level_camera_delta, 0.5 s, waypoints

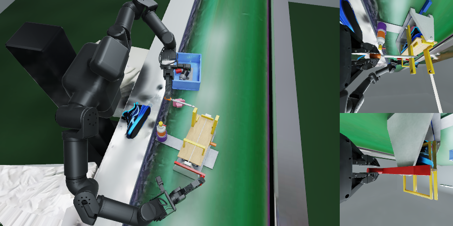R 148 1023 235, 86 -1 51, -1 -100 0, 20. L -16 931 666, -3 37 -93, -12 -92 -36, 18. Camera 1197, -1 86 52, 100 1 0

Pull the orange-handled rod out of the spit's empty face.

R500500500500500500480 L577582528562490482482
